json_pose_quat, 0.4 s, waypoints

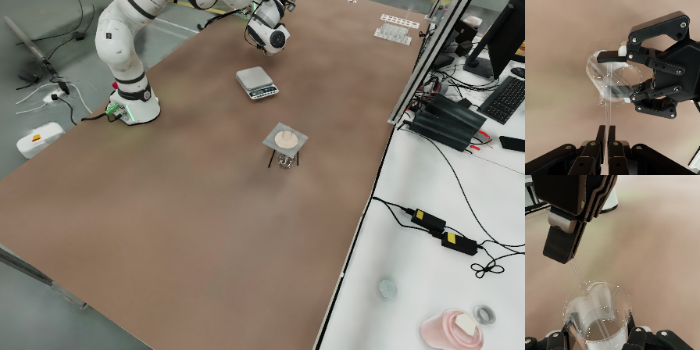R 257 171 36, -42 69 -59, 86 52 0, 53. L 213 189 110, -21 -53 -82, 37 -82 43, 6. Camera 854 -1153 880, -23 54 -81, 89 46 6
{"right": {"position": [0.257, 0.171, 0.036], "rotation": [0.396, -0.438, -0.776, -0.222], "gripper": 0.053}, "left": {"position": [0.213, 0.189, 0.110], "rotation": [0.256, 0.942, 0.156, -0.153], "gripper": 0.006}}

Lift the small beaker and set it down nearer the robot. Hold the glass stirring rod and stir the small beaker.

{"right": {"position": [0.257, 0.169, 0.046], "rotation": [0.397, -0.437, -0.776, -0.222], "gripper": 0.013}, "left": {"position": [0.225, 0.190, 0.137], "rotation": [0.224, 0.914, 0.214, -0.261], "gripper": 0.000}}
